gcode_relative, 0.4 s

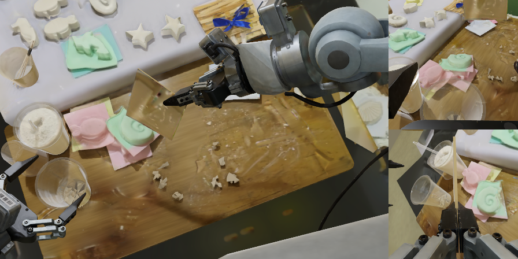R 375 36 211, 13 81 -57, 63 -51 -59, 2. L 300 230 190, 59 -70 -40, -77 -64 -1, 101. Camera 108 56 920, 28 -7 -96, -23 -97 0

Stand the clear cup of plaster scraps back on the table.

T1 G91 G1 X-3.0 Y-24.3 Z-18.1 A-2.7 B-3.3 C6.0 S0.0
T2 G91 G1 X-18.4 Y27.9 Z-30.8 A1.2 B0.6 C2.0 S101.4
